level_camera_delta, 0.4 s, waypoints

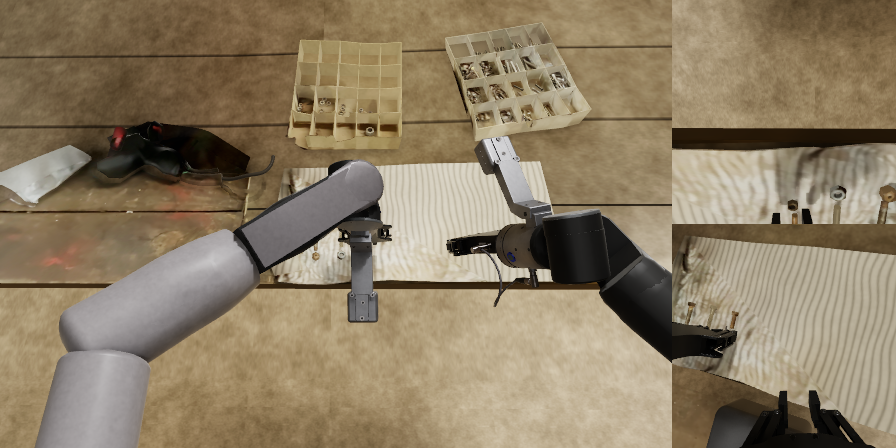R 181 747 347, -28 87 40, 95 20 24, 20. L 37 833 393, 9 97 23, -100 9 2, 20. Camera 858, -2 89 46, 100 2 0

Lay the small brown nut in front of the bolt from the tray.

R500500500 L491477499500500500499
